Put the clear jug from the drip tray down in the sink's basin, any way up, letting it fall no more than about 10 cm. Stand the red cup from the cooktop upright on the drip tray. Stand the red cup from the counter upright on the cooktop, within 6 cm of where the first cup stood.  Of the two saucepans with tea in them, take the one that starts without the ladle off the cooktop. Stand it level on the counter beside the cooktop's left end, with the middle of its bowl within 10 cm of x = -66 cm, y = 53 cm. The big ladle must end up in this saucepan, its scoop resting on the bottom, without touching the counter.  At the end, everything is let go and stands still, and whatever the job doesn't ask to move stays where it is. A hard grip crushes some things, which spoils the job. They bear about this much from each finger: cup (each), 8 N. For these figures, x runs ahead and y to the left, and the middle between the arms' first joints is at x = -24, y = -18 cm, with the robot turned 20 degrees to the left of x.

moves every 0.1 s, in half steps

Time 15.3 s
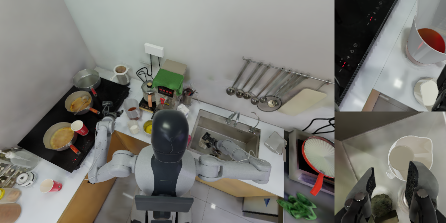C559 R594832367460580545566491575040e634722285 L398764407492554584600501509121e393772288

R504494501 L441500486506468503500
R504496502 L434502481506462503500
R504498502 L432502479506462503500
R504498502 L439504476505464505495
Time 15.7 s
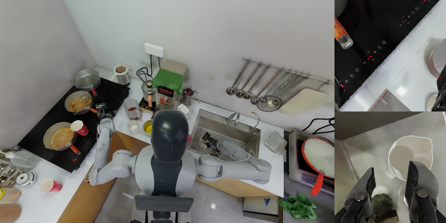C559 R594831367460580545566491575040e634722285 L384763403467549581593503536120e394772285

R504498502 L439502472505464505495e496492483
L442502468505464505495e492490483
L440498466505464507500
L447498461505464507500
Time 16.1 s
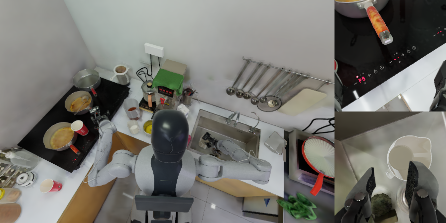C559 R595831367460580546566490575040e634722285 L370763396444544570579504561115e394772282

L449496457505464509500
L451496455505468509495e527522497
L454496454505468509495e540534501
L459496446505468507500
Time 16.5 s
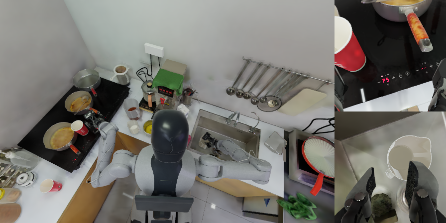C559 R595831367460580546566490575040e634722285 L359762385425536555561506579111e398775282

L463492443503472506500
L470494450501478506500e547532498
L473492446501480506500e563542494
L477494445506482503500
